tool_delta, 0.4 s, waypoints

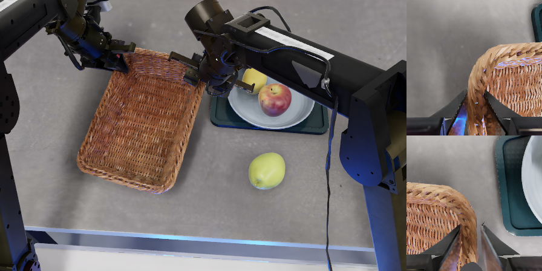R -2 615 522, -24 89 38, 92 34 -22, 20. L -175 618 569, 41 90 17, 88 -34 -33, 13. Camera 720, 0 84 54, 100 0 0

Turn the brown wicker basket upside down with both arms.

R554450433502549482480 L556509415499549518487
